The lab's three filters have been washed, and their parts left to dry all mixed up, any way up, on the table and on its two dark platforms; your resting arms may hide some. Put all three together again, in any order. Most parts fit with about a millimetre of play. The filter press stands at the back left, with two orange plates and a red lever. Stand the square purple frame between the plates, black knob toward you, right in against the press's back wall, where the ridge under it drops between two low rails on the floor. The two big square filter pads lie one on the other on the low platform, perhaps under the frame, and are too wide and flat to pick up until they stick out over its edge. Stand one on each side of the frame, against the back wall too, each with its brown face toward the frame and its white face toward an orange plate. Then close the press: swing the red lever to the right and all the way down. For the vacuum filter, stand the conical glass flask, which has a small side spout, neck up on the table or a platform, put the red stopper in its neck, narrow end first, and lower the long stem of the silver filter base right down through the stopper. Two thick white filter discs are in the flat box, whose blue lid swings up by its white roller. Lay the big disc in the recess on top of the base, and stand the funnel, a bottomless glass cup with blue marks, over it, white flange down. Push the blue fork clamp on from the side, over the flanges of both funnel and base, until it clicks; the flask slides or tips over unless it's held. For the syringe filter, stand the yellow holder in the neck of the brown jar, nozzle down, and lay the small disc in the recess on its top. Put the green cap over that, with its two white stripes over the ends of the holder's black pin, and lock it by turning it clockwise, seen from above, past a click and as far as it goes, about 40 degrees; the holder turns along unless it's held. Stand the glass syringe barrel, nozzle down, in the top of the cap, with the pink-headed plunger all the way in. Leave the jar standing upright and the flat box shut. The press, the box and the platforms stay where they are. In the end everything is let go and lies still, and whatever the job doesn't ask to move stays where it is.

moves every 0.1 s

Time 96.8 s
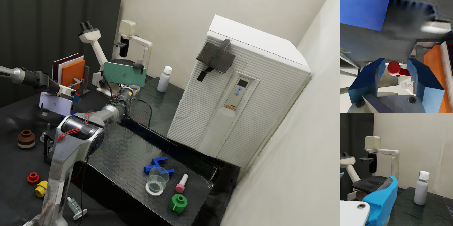C530 R493605503499492600600496501065 L428672522524565573405501530040

R502530485496498501533 L498483482501502500500
R505538479496497501533 L497477477501503500500
R505541481496497502530 L513469490506510498500
R503541486495497502513 L528464504510516495500
R499525501497497501506 L545473512512520490500
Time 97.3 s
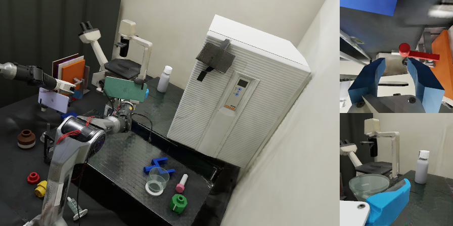C530 R496621496497500600600500503107 L433661518536558573409502542040

R497510514 L555479515513521486500
R496503514 L551490513510518485500
R496501510 L545500508507516487500
R496502505 L535501505505513489500
R496503503 L528498504504511490500
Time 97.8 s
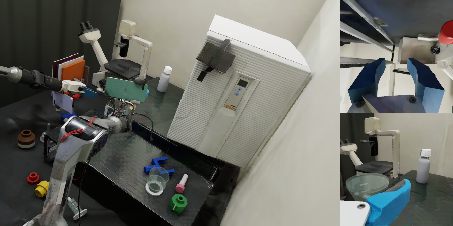C530 R496621499496499600600500504108 L451657522561540568423512562040

R496504503 L517498503503507494500
R496504503 L508499503501503496500
R497504502 L503501503
R498502501 L502502503
L501503503
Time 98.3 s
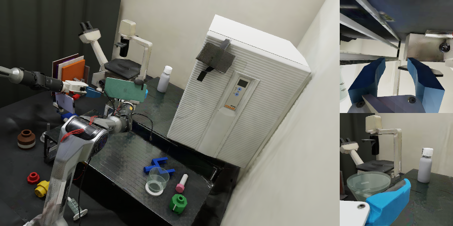C530 R495623500495500600600500505108 L454656523566536566426515566040

L501504503
L500504502
L500502502
hold
hold
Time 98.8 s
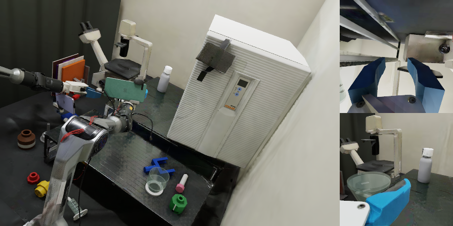C530 R495622500495500600600500505108 L454657523566537566426515566040

hold
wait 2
R500500508
R499500515
R499500517
R499501516
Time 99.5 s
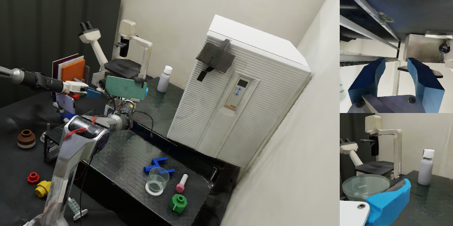C530 R495622504495499600600499505108 L454657523566536566426515566040

R500501512
R500501509
R502501504
R502501502
hold
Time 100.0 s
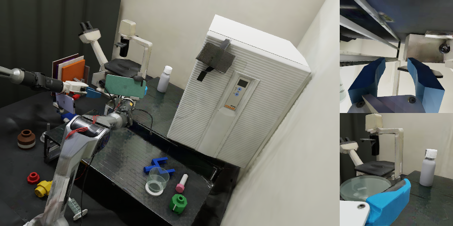C530 R494623507495500600600499505108 L454657523566536566426515566040

hold
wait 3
R501499500500501501460
R501499500500501501460
R501499500500500501460
R500499500500500500460
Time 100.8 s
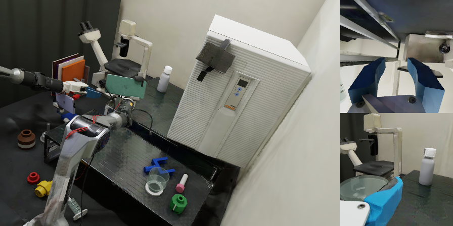C530 R494623507496500600600500504082 L454657523566536566426515566040

R500499500500500500460
R499499499501500499460
R499492499 L502491497507506498500
R499484499 L503481494514513496500
R491474498502497499490 L504467482523520493512
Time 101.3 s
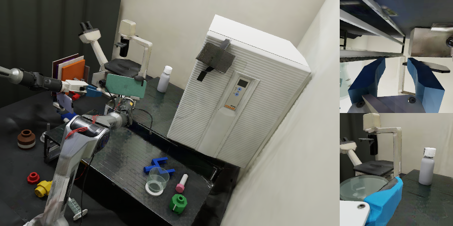C530 R494623507496501600600500504082 L456652522573528563433512573043

R482465497503495498490 L502458472528523489512
R463457494508490495490 L501450458531523487511
R447450491513485493490 L500443448533523485505
R438441487519482492490 L501445448530519485500
R433436484522480492490 L500448452526515486500
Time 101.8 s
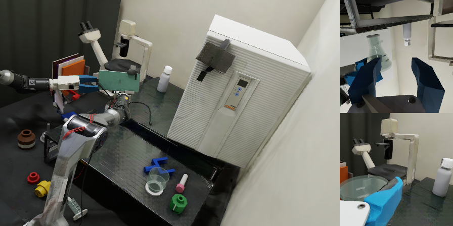C530 R481617507483498598598493517082 L456633508591490541458488590056

R441441482520482493490 L508465472516509491500
R450449481517485494490 L517481490508504496500
R462457482514489495490 L515494499
R469462483513491497490 L510500500
R479467486510493498490 L505504501
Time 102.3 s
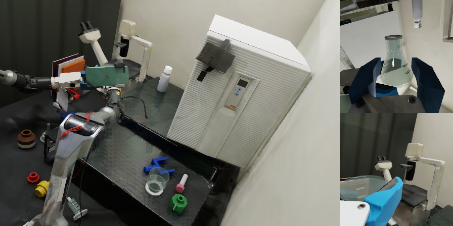C530 R465608504467487593594485531082 L460625503592480533463481591056

R486471488509495499490 L502505502
R491473490507497499490 L502504502
R493473490507497500490 L502504502
R493474490507498500490 L502503501
R493474490507498500490 L501502501
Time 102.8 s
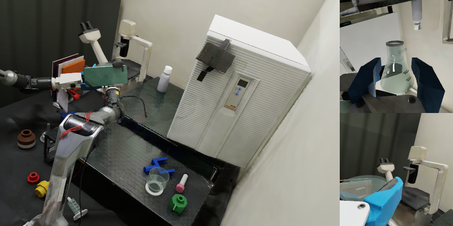C530 R463606503465485592593483533082 L461626504592481534463481591056

R494477492506498500490
R496483494505498500490
R499492498
R501497500
R503499501
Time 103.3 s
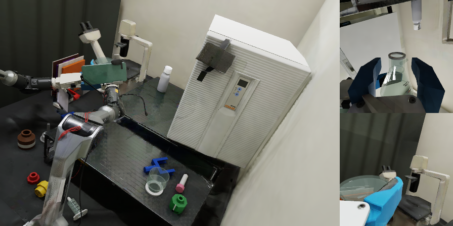C530 R462601501462480591592481534082 L461626504592481534462481591056

R503500501
R503500501
R503500501
R502500501
R502500501
hold
R501502501
R500502501
R500502501
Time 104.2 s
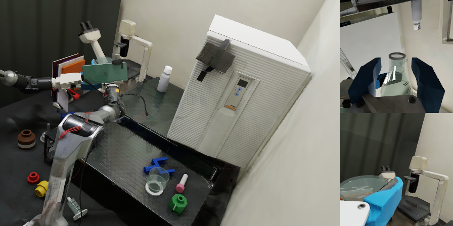C530 R462600501463480591592481534082 L461626504592481534462481591056

hold
hold
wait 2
L508498503
L516495506
L519493507
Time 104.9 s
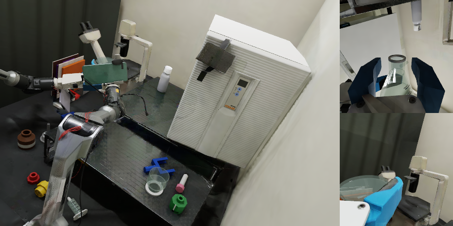C530 R462601501463480591592481534082 L463626505592482535462480590056

L518491506
L514492505
L510493504
L506495502
L503496501
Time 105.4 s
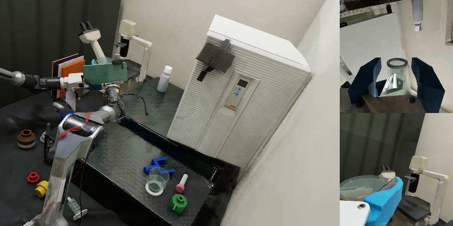C530 R462601501463480591592481534082 L468625507592482535462480590056

L501496500
L501496500
L501496500
L501496500
L500496500
L500498500500500499460
L500499500500500499460
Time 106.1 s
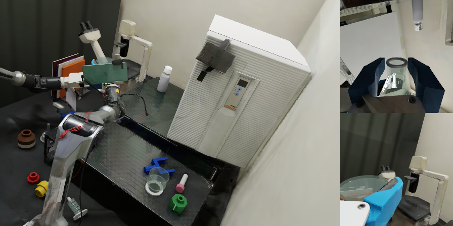C530 R462601501463480591592481534082 L468624507592482535462481590037

L500499500500500499460
L500499499500500499469
L500499499501500499469
L500500499500500500469
R500500500499500500517
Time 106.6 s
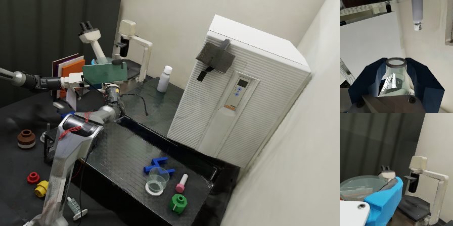C530 R462601501463480591592481534082 L468624507592481535462481590031

R500500500500500500517
R500500500500500500514
R501508501 L499494498
R501513502496501500500 L498487497502501498490
R501513502496501500500 L498486496503501497490
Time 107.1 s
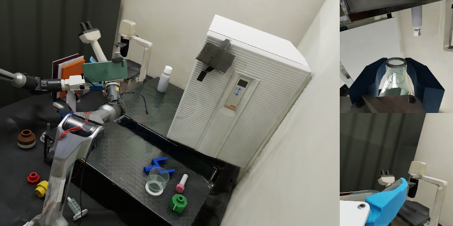C530 R462597500463477590592480533097 L469628508592484536462482591031

R501513502497501500500 L499486497503501497490
R504513495497501500500 L499487497502501498490
R506512488 L499489498
R514512477 L499492499
R520511469499501500500 L499494499
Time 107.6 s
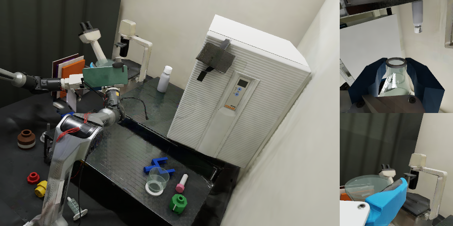C530 R465603496464481591593483533097 L469626507592483535462481591031

R534519474497505502500 L499497499
R545528482494508504500
R554529500494510507500 L492502497501500500490
R561526513495512509500 L484505494502499501490
R564520523498513511500 L487505483517498507490
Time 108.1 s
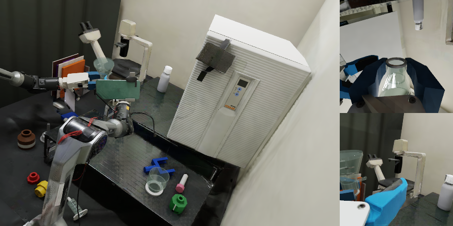C530 R484613493477485596597492522097 L466624505592481534462479590031

R566518529499513512500 L495505474531496513490
R567516529500512513500 L502504468541495517490
R566514527501512513500 L507504463545495518490
R557512521501510511500 L510506461546496517490
R548510516501508509500 L510508462546497517490
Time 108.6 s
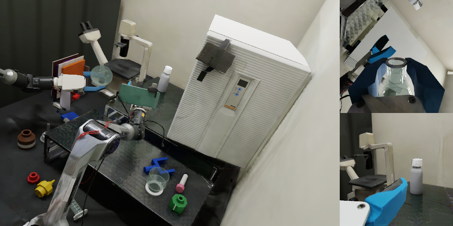C530 R508620504495484599600507506097 L467622493594482528468426559031

R536507511502505507500 L509510463546497516490
R529505508502504506500 L508511464546497516490
R519503505501503504500 L507511463545497515490
R511500503 L506511463545498514490
R506498501 L505512464545498513490
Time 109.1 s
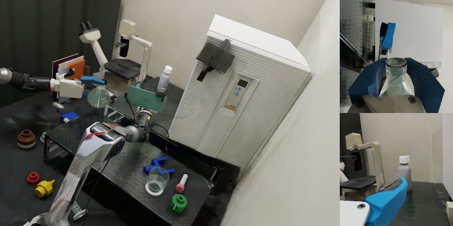C530 R517622506500483598599512502097 L469620477597485518485401496031

R504499501 L504514465545499513490
R504499501 L504514466545499513490
R504499501 L503514468545499512490
R504500501 L503514470546499511490
R503501500 L502513473546499511490
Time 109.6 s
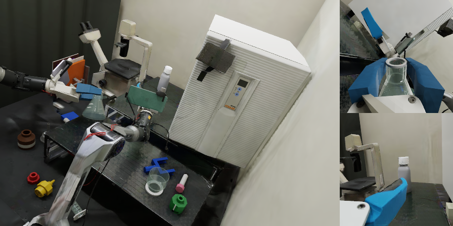C530 R517621507501482598599513502097 L470619462599489507497426433031

R502501500 L501513476546499510490
L500513478546499510490
L500513480546500509490
L500514481546500508490
L500521488535499507490
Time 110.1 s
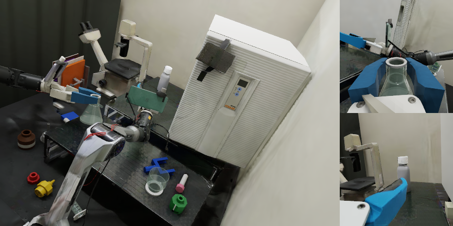C530 R518622507501482598599513501097 L470619451600496499498483401031

L500527494524499505490
L500532500512498505490
L501532503505498504490
L501525504500498503490
L502518504
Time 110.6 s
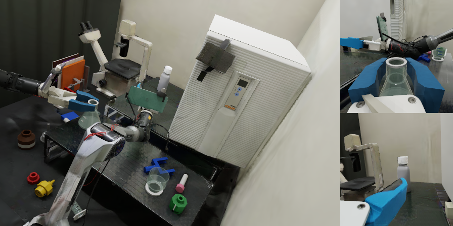C530 R518622507501482598599513501097 L469624449600499498498501400032

L502515504
L503515503
L503515503
L502515503
L502513503
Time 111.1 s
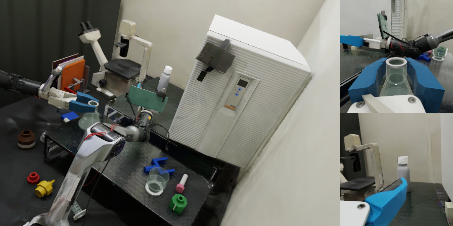C530 R518622507501482598599513501097 L470626449600500499499499400032

L501509502
L501505501
L500502501
hold
hold
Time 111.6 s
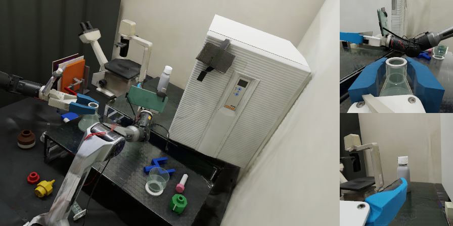C530 R518622507501482598599513501097 L470628449600501499499498400032

hold
hold
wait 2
L499503500501500499490
L499505500
L499506500501500498490
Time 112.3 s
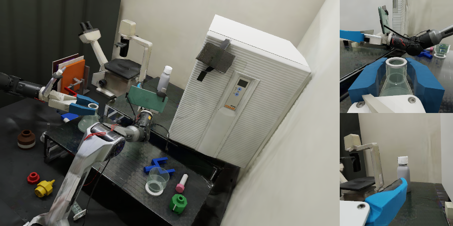C530 R518622507501482598599513501097 L470630450600501500500499400032

L499505499
L499504498
L499506499
L499505499
L500505499
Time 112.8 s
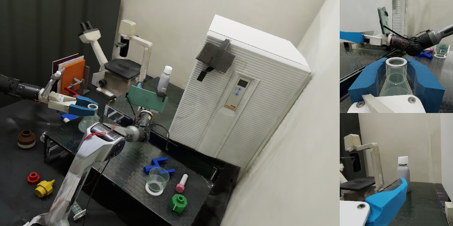C530 R518622507501482598599513501097 L470630450600499500500500400032

L500505499
L500505499
L499505499
L499505499
L500504499
L500504499
L500504499
